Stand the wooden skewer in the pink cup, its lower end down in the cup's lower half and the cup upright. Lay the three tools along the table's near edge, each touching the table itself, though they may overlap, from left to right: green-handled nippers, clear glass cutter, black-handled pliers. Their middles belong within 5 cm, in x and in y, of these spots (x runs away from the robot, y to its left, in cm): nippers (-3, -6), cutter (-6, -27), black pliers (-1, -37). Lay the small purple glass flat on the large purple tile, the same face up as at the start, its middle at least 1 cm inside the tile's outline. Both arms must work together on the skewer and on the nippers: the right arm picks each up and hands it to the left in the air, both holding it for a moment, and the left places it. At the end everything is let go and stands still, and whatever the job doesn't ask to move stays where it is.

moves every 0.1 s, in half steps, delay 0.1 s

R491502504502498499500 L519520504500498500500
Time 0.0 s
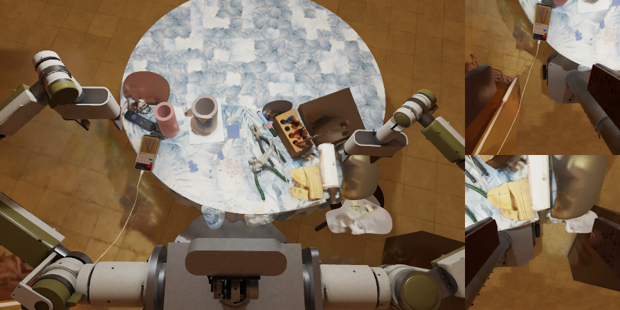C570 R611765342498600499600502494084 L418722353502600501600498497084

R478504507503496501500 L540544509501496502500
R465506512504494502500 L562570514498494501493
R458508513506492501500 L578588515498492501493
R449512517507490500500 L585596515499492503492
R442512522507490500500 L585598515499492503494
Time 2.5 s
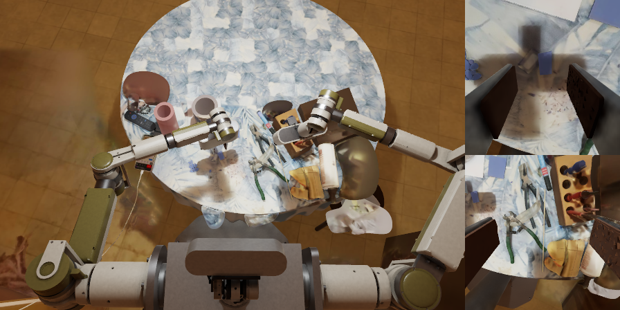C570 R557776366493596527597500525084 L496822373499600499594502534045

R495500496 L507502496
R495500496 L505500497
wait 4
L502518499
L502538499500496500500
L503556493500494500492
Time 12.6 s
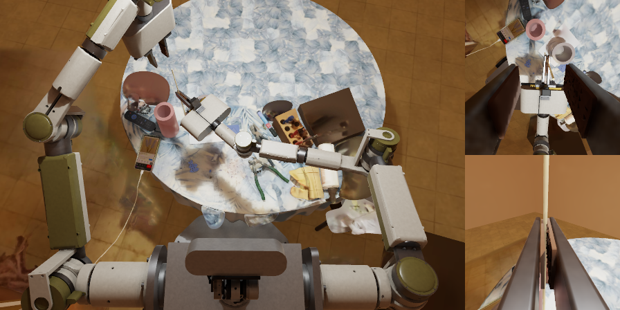C570 R461755400428506569569501572001 L456708399500600500566500575039

R471488510508494504499
R491498501
hold
hold
hold
L504524499500500500494
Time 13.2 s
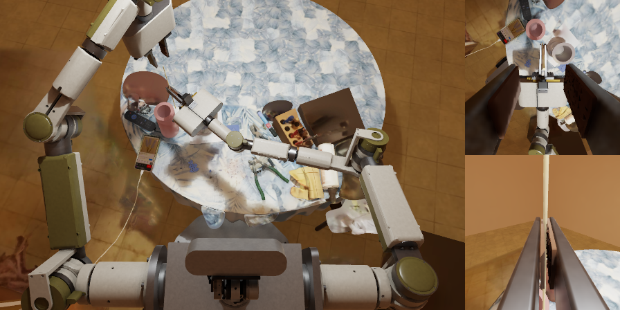C570 R455752402425500566566500575001 L457708399500600500566500575039

L507548500500500500494
L504560499500500500495
L502562499
L499556498
L497550499
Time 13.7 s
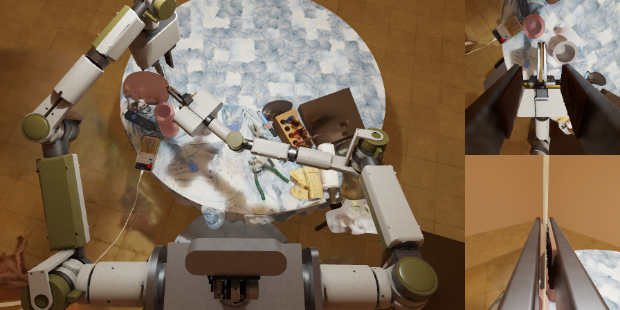C570 R455752402425500566566500575001 L459721399500600500566500575033

L497528499500500500468
L497508499500500500468
L498500501500498500489
hold
hold
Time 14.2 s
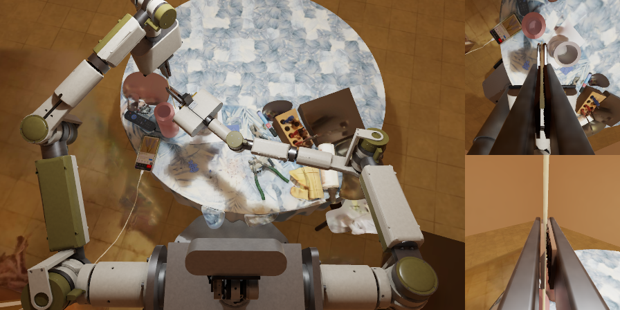C570 R455752402425500566566500575001 L458727399501600499567500575002

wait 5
R500498500500500500529
R500500500500500500529
R522512486498502501514
R542522469496504501500
R572550474486512497500 L477504506497502499500
R591570478477520494500 L456508513496502498500
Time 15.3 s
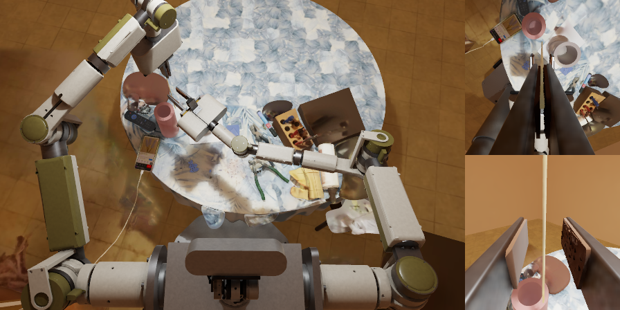C570 R461756398427502568568501573030 L458727399501600499566500575002

R598582480470524491500 L436514519497498495500
R596584482470524491500 L425520521497498495500
R592584472469522490506 L440554518496500493500
R590584462468520485506 L464586514494500494500
R585580451470516484500 L479606509494498494500
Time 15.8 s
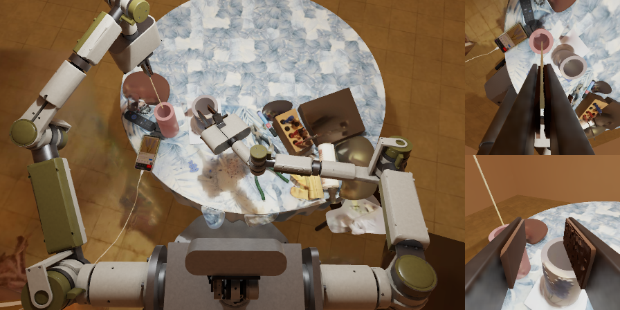C570 R485777392444528578583511555035 L442735404505600496566500575002

R582580443469512482500 L487612506494498494500
R579578435469510482500 L488608503494500494500
R577574432471510481500 L491604504494500494500
R574570424469506480500 L491580504
R571564416469504480500 L495558503496500498500
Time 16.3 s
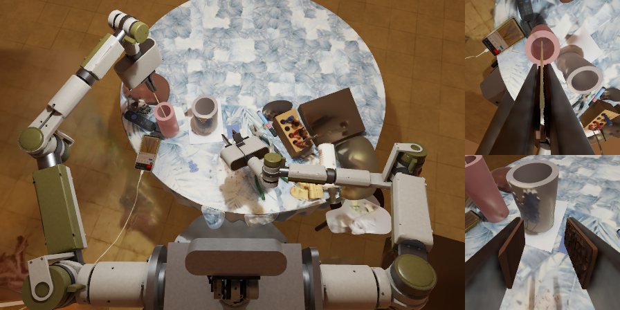C570 R507798375460558571590509543036 L440762405510599491566500575002

R571556412471502481500 L497544502
R568552407471500481500 L498540501
R569548406469498480500 L500522500
R565546403469498480500 L500506500
R561550408473498482500
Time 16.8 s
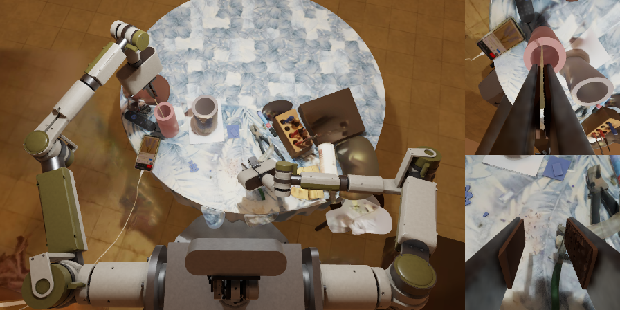C570 R525812351474582552591503541036 L438772406511599489565501576002

R555556413474498483500
R534558446483500489500
R513556479493500497500
R504534492
R504510495
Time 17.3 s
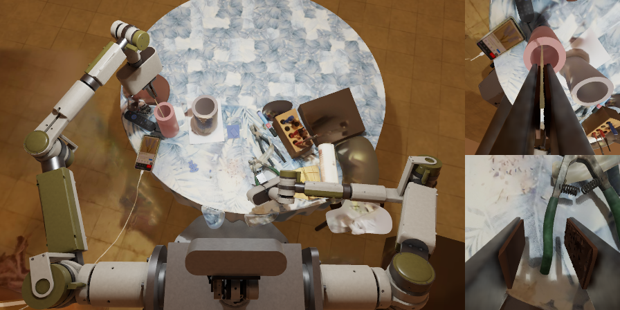C570 R534826336482591538590500543036 L439772406511599489565501576002

hold
hold
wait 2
R508518490500502500494 L500500500500500500532
R517536482500502500494 L500500500500500500532
R515544483 L520498487500500500515
